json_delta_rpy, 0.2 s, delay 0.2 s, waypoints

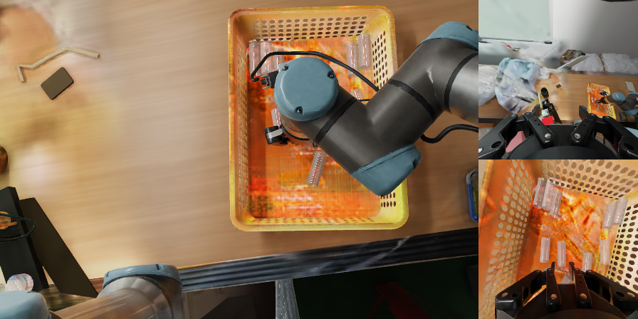R 391 97 39, 1 0 -100, 9 -100 0, 34. L 258 619 707, 47 -4 -88, 0 -100 4, 88. Camera 220 114 906, 17 12 -98, -14 -98 -15

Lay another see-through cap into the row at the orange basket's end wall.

{"right": {"position": {"x": 0.0, "y": 0.0, "z": -20.0}, "rotation": {"roll": 0.0, "pitch": 0.4, "yaw": -0.7}, "grip": 0.35}}
